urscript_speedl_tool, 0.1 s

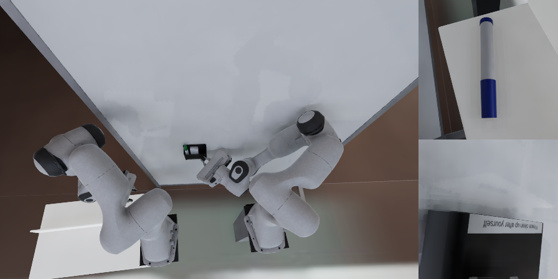R -52 1124 458, -74 9 67, -66 13 -74, 0. L -447 1209 284, 34 94 -8, -21 0 -98, 44. Camera 1289, -2 89 46, 100 2 0

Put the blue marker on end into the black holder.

speedl(in_tool([0.000, 0.000, 0.000, 0.00, 0.00, 0.00]), a=5) # right
rq_move(255) # right
speedl(in_tool([0.037, -0.003, 0.101, 0.00, -0.01, -0.02]), a=5) # left
rq_move(106) # left
